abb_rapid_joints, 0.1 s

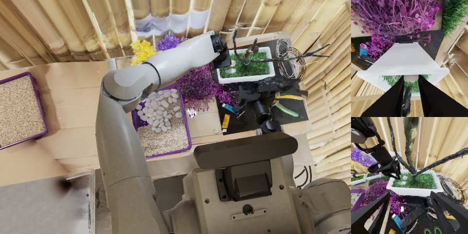R joints 32 -3 -3 127 -5 -25 0, 443 -246 210, 94 0 -34, -1 -100 -1, 89. L joints 75 8 -110 -64 -132 -32 -36, 593 -185 121, -2 -37 -93, 100 -7 1, 29. Camera 103 138 1365, 23 -6 -97, -17 -98 2
T_ROB_R: MoveAbsJ [31.7,-3.4,-3.0,126.7,-5.3,-25.4,-0.4], vmax, fine, tool0;
T_ROB_R: g_MoveTo 89.4;
T_ROB_L: MoveAbsJ [75.2,7.8,-109.6,-64.4,-131.9,-31.9,-35.7], vmax, fine, tool0;
T_ROB_L: g_MoveTo 28.8;

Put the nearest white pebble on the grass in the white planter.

T_ROB_R: g_MoveTo 89.3;
T_ROB_L: MoveAbsJ [75.2,7.8,-109.6,-64.7,-132.0,-31.9,-35.2], vmax, fine, tool0;
T_ROB_L: g_MoveTo 0.0;
